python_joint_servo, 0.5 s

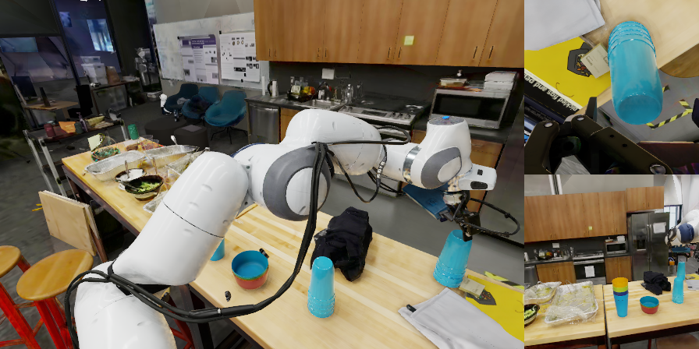R joints -20 45 -15 -68 4 130 20, 701 -439 190, 18 -25 -95, 79 62 -1, 87. Camera -103 -337 706, 74 50 -45, 53 -84 -6
arm.servo_j([-0.353, 0.788, -0.268, -1.185, 0.065, 2.264, 0.347])
arm.gripper.move(0.087)

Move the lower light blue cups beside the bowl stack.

arm.servo_j([-0.390, 0.924, -0.256, -1.079, 0.096, 2.325, 0.327])
arm.gripper.move(0.047)
